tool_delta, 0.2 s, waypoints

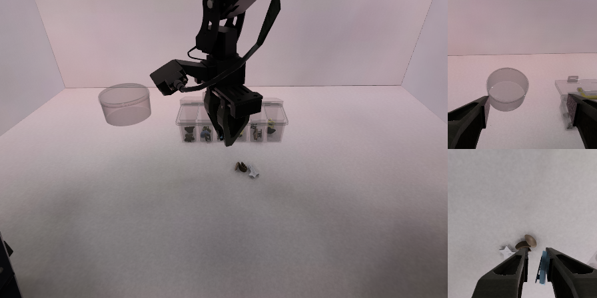R 1 248 389, -1 100 1, -46 -2 89, 14. L -254 1 373, 13 42 90, 99 -10 -10, 69. Camera 337, -1 59 81, 100 1 0

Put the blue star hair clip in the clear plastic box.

R501537506502499516493 L500500500500500500500
